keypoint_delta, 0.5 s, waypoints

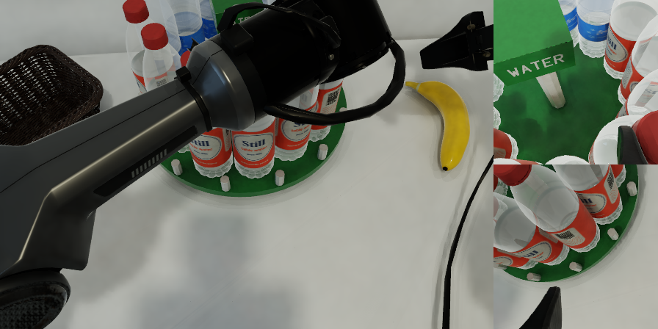R 231 336 359, -53 73 43, 83 34 44, 100. L 51 330 376, 2 71 70, 100 4 -7, 30. Camera 587, -3 84 54, 100 4 0

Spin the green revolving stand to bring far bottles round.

R501500501499500498498500500 L496493494518491509477493506
